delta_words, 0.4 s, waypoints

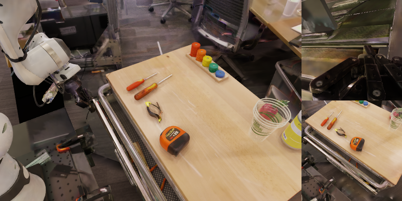R -250 705 588, 48 83 -28, -12 37 92, 0. Camera 595, 0 74 67, 100 0 0

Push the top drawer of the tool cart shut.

R right 51 down 12 away 32 tipaway 4 cw 8 tipright 11
